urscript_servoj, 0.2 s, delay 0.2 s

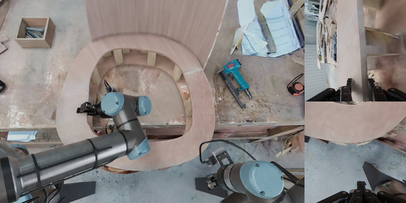R joints 119 -142 132 -79 -90 -174, 64 -262 241, -1 0 -100, 40 -91 0, 0. L joints 23 -72 103 -63 -65 -255, 347 259 164, 9 88 -47, -7 -47 -88, 32. Camera 80 -16 999, 34 -3 -94, -3 -100 2
servoj([2.0813, -2.4823, 2.2968, -1.3802, -1.5685, -3.0455]) # right
rq_move(255) # right
servoj([0.3972, -1.2528, 1.8059, -1.0949, -1.1349, -4.4449]) # left
rq_move(161) # left

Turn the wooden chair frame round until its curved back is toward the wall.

servoj([0.3547, -1.2336, 1.7691, -1.0502, -1.2287, -4.4998]) # left
rq_move(254) # left
